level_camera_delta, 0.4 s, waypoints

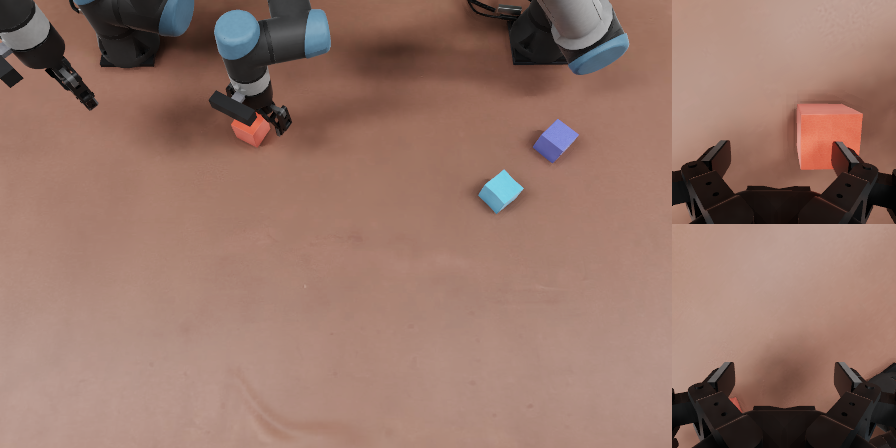R -494 767 539, 0 100 0, -72 0 69, 85. L -178 952 579, 0 100 0, -86 0 50, 85. Camera 1047, -2 94 33, 100 2 0

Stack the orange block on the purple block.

R500500500500500500499 L465515534500498499501
